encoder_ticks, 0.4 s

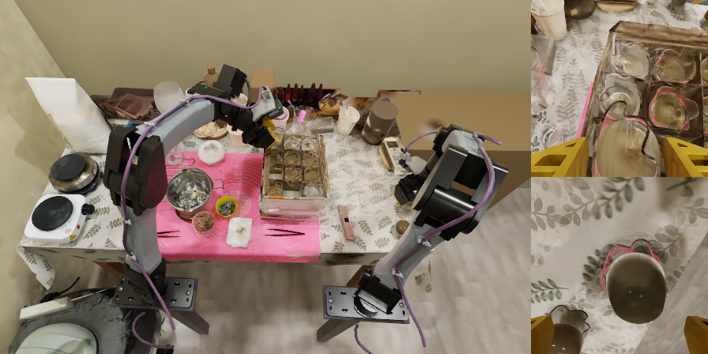R joints -29 109 79 -63 0 -49, 289 -435 64, -6 4 -100, 33 -94 -5, 78. L joints -23 113 96 -42 43 42, 396 -17 195, 10 -78 -62, -98 -18 7, 44. Camera -171 -28 840, 55 3 -84, 5 -100 0
1714,3292,2943,1329,2046,1488,78,1789,3329,3146,1573,2537,2527,44

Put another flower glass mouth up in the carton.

1713,3306,2906,1415,2047,1487,78,1789,3335,3091,1674,2537,2527,0
